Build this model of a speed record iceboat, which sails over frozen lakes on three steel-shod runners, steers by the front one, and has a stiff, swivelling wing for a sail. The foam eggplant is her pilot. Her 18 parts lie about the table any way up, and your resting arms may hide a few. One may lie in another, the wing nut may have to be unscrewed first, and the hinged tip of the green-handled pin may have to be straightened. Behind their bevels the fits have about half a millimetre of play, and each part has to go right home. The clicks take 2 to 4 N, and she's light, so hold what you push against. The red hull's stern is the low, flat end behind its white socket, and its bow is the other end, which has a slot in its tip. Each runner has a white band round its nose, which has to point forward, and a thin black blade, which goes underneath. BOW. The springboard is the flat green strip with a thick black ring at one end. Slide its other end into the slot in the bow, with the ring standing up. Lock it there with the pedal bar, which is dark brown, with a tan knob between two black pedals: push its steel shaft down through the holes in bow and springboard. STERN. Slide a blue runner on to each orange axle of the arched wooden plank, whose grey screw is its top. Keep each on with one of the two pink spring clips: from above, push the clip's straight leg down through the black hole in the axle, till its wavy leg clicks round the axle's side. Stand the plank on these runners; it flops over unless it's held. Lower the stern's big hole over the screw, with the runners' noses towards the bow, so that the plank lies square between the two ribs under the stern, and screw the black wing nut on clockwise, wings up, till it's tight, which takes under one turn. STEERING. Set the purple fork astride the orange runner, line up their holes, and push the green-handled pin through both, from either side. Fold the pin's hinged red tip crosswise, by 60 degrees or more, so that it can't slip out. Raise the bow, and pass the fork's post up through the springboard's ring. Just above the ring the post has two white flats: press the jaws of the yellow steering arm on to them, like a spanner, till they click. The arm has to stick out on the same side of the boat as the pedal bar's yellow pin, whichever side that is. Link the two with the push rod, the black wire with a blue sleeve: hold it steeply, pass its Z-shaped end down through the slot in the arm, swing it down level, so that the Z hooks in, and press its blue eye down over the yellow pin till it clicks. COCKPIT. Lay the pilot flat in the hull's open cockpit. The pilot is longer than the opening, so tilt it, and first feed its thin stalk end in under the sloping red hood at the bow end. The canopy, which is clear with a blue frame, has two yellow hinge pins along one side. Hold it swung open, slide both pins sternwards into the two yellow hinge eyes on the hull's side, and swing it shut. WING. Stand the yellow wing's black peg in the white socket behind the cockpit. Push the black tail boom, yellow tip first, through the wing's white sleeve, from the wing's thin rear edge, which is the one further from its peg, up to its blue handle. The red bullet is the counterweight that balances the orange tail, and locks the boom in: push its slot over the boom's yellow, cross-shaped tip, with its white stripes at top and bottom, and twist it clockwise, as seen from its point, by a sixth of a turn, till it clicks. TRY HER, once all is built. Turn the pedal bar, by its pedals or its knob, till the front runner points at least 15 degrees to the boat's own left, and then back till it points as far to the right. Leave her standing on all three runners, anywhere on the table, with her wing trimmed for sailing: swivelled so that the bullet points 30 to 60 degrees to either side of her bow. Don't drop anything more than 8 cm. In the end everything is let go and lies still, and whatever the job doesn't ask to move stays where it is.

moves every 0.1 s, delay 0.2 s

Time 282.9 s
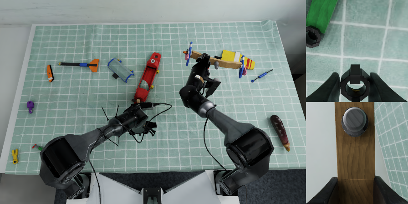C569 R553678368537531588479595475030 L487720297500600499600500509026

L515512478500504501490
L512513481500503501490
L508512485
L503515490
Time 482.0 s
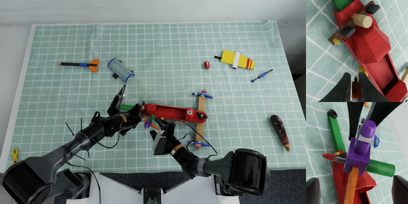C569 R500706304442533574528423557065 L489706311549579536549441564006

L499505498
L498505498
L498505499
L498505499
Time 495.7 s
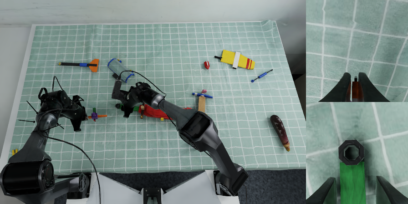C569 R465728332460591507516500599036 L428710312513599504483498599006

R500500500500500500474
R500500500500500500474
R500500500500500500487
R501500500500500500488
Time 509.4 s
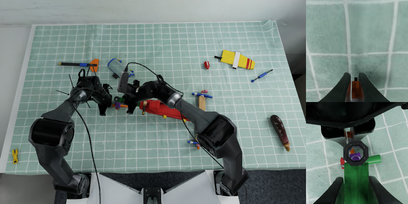C569 R466707331439579510516500599022 L450726331516599499500501600006

L498497502
L498498502
L498499502
hold
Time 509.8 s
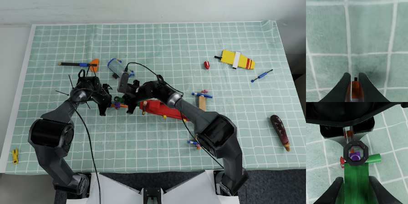C569 R466707331439579510516500599022 L450725331516599501500499600006

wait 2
L500496500
L500493499
L501490499
L501488499
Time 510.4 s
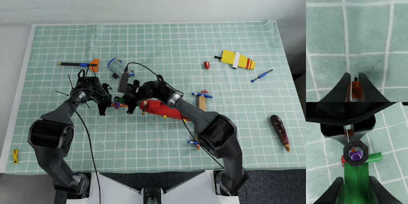C569 R466707331439579510516500599022 L450725332516599502500498600006

L501491499
L501494500
L501496502
L501497501
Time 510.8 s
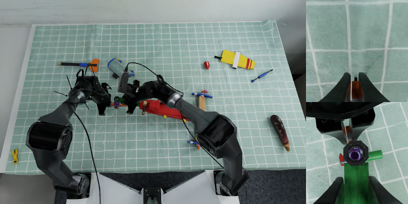C569 R466707331439579510516500599022 L450722331515599502499498600006

L501497501
L501497502
L501497501
hold
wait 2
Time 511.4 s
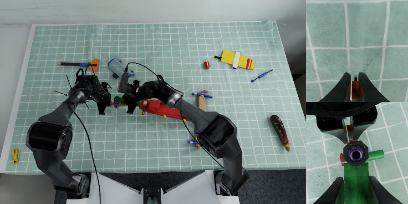C569 R466707331439579510516500599022 L450721332516599502499498600006

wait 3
L501498500500499501495
L501496500
L501494499
L501493499
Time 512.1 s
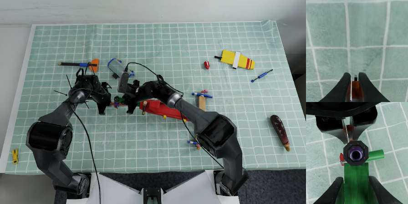C569 R466707331439579510516500599022 L450721332515599502499498600006

L501493499
L502493499
L502492499
L501495500
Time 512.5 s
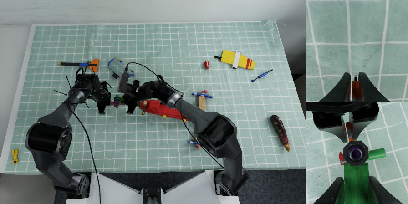C569 R466707331439579510516500599022 L450719332515599502499498600006

L501497500
hold
hold
hold
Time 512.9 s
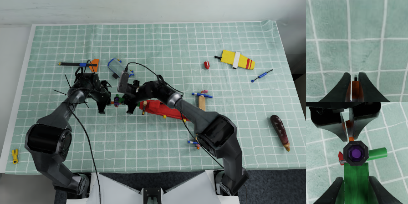C569 R466707331439579510516500599022 L451717332515599502499498600006

L501497500
L501494500
L502490500
L502489499
L502489499
L501490499
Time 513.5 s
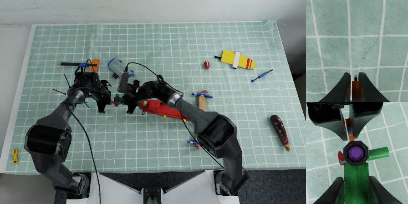C569 R466707331439579510516500599022 L451715332515599502499498600006

L501494499
L500497499
hold
hold
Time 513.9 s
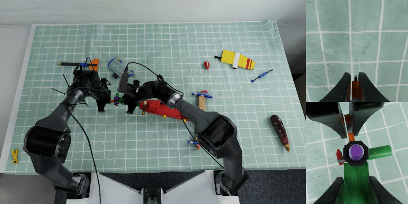C569 R466707331439579510516500599022 L451713332514599502499499600006

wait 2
R499503501 L501501500500501499495
R498506501500500499490 L500504500500501498495
R497510501500500497490 L500509500500501497495
R497513501499500496490 L499513500500501496495
R496517501499500495490 L500517500499500495495
R496519501499500495490 L500519499498500495495
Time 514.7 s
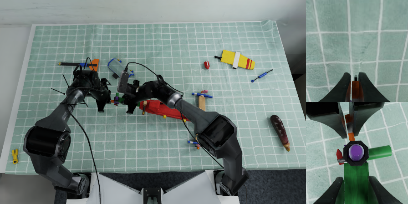C569 R466707331440579510516499599022 L451713332515599502500498600006

R496521501499500494490 L500520499498500496495
R496522500499500494490 L500521499498499495495
R496522500498500494490 L500521499498499495495
R497522500498500495490 L501521499498500495495
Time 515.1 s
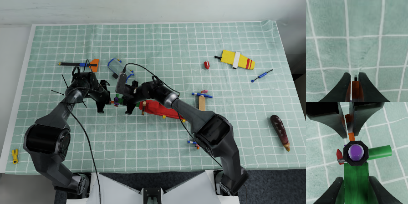C569 R465711331444582510516499599022 L451718332520598502500498600006

R497522500498500495490 L501520498498500495495
R497521500499500495490 L500519498498500496495
R498518500499500495490 L500515498498499497495
R498515500499500496490 L500514498498499497495
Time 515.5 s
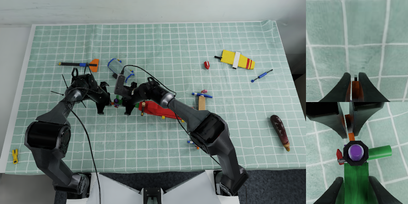C569 R465714331447584509516499599022 L450722332523597501499499600006

R499514499499500496490 L500514498498499497495
R499514499499500497490 L500514498498500496495
R499513499 L501513498499499497495
R499511499 L500513497499499497495
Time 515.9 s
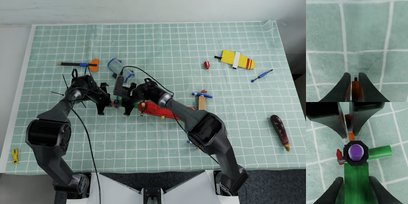C569 R465717331449586509516499599022 L450725332526597500500500600006

R498509499 L500513498498499497495
R498508499 L500511498
R498507500 L499510497
R498506500 L499509498
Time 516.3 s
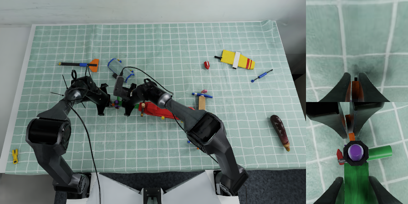C569 R465718331450586509516499599022 L451727332528596500500500600006

R498505500 L499508498
R499504499 L500507498
R499503499 L500506497
R500502500 L500505497
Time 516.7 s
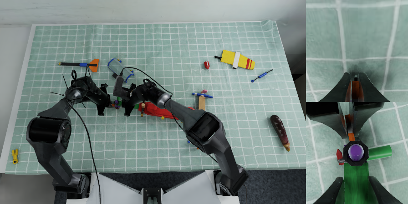C569 R464719331451587509516499599022 L451728332528596500500500600006

L500504498
L500502499
L500502499
L500502499
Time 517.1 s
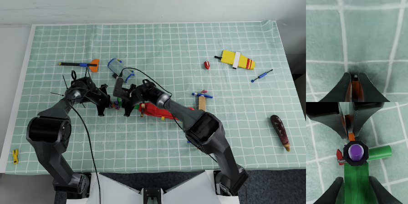C569 R464720331451587508516500599022 L451728332529596499499501600006

L500502499
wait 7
L499501500500502501495
L499501500500503501495
L499501502500506500495
L499500503500509500495
L499500504500512501495
L500500504500512501495
L500500504501511501495
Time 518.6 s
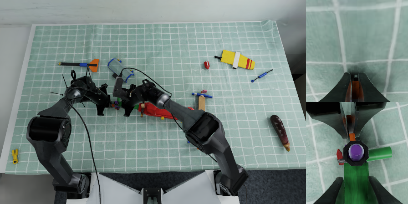C569 R464720331451587508516499599022 L450728332530595497505501600006

L500500504501509501495
L500500503501507501495
L500500503501505501495
L500500503501504501495
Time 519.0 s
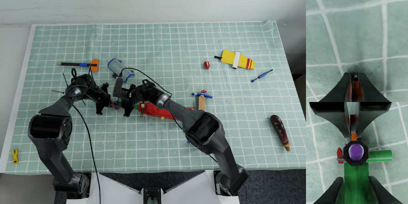C569 R464720331451587508516499599022 L450728333530595495512501599006

L500500502500503501495
L500500502
L500500502
L500500502
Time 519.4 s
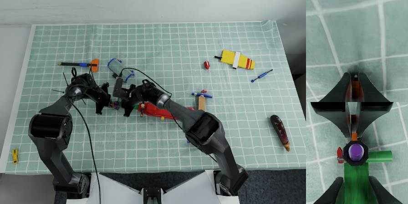C569 R464720331451587508516499599022 L450728333530595494514502599006

hold
L500500501501500500517
L500500501501500500517
L500500501500500500511
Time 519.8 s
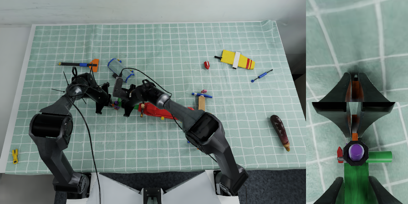C569 R464720331451587508516500599022 L451728333529595494516502599010

hold
hold
L500498501
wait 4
R500500500500500500517
R500500500500500500517
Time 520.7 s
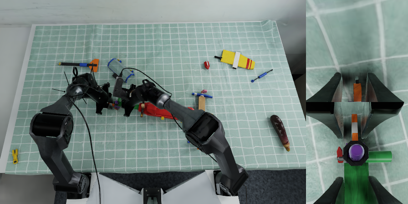C569 R464720331451587508516500599022 L451729333529595493517502599021

R500500500500500500511
R500498499
R500498498
R500498498
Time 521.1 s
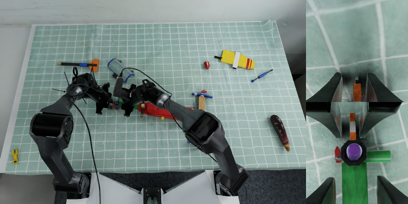C569 R464720331451587509516499599037 L451729333529596494517502599021

R500498498
R500498499
R500498499
R500499499
R500499499
R500499499
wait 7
R501497499 L498495501
R503495499 L497490501
R507487498 L495476500502500501500
R511482497 L494464497
R512482498 L487459497506499505505
R512484500 L481460497511498508505
R508492501 L485475497508498507500
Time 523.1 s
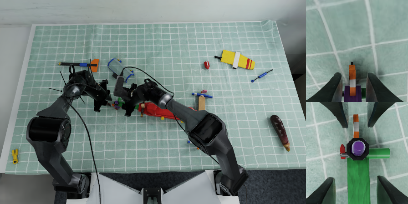C569 R466716330451587508516499599037 L450721334528596497516498599022

R505498501 L477486499508498508500
R503501500 L468493502508497509500
R502502500 L463494504509496509500
R502501501 L458494505509496510507
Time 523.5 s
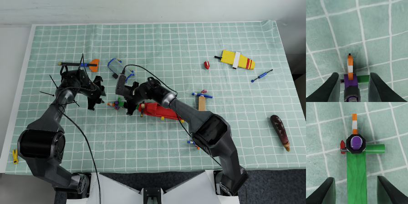C569 R468712330451587509516499599037 L442710335519598510515487598025

R502500501 L457495505509496510507
L455496505509496510500
L468498502506498508500
L468498501506499508500
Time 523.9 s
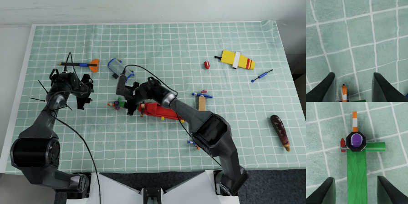C569 R469713330451587508516499599037 L428708338507597522512477597032

L464498500506499509500
L458497500507498510500
L468499500505499508500
L467498499505500509500
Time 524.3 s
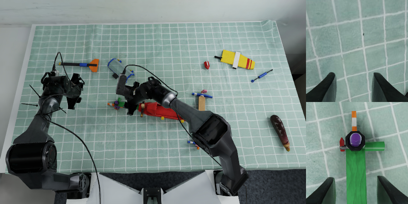C569 R469713330451587508516499599037 L419706339499596529511471595032

L463498497505500510500
L457496497506500511500
L468498497504500509500
L468498495503501509500
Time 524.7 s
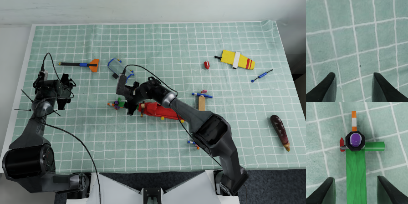C569 R469713330451587508516499599037 L407705339489593536512466593032

L465497493503501510500
L458496492504500512500
L469497494503501509500
L469497493502501510500
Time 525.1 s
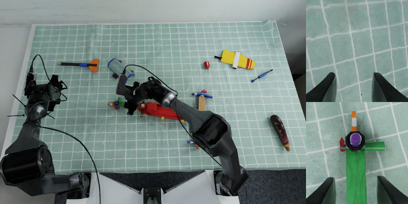C569 R469713330451587508516499599037 L393703338477589541515462591032

L465497490502502511500
L459496488502502513500
L470497490502502510500
L471497489501502510500
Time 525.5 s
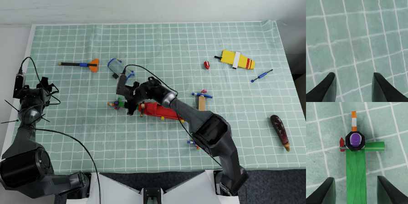C569 R469713330451587508516499599037 L381701335467584544519461590032

L467497486501502511500
L462496483501502513500
L472497487500502510500
L473497486499503510500
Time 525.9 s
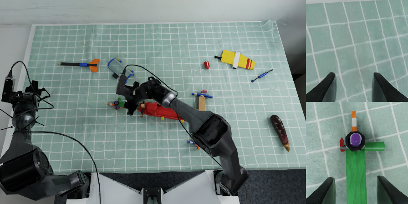C569 R469713330451587508516499599037 L372700332460579546523461589032

L470497482499504512500
L464497478499504514500
L474498483498504510500
L476498482497505510500
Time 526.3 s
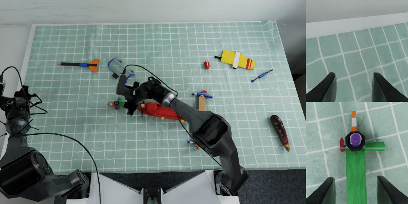C569 R469713330451587508516499599037 L359698326450573547530464588032

L474499478497505512500
L470499473497505513500
L479500480497504509500
L481501478496505510500
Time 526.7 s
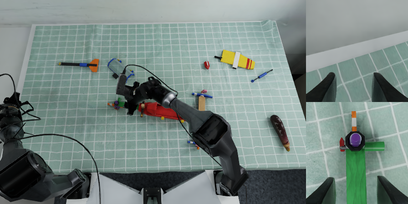C569 R469713330451587508516499599037 L350697319443567547538471588032

L480502473495507511500
L476503467494507512500
L485503477495506509500
L489505476494507508500
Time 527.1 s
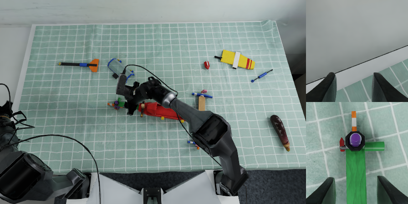C569 R469713330451587508516499599037 L342697310438562547545479587032

L490509471493509509500
L488511465492510510500
L492514463491511510500
L497517462491512508500
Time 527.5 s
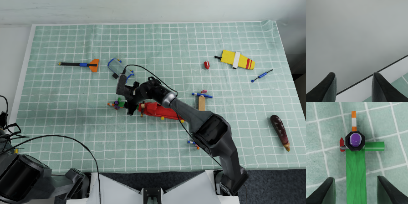C569 R469713330451587508516499599037 L337698302435559548551488585032

L501520463490513507500
L508524464491514505500
L514528466492515504500
L517529467493515502500
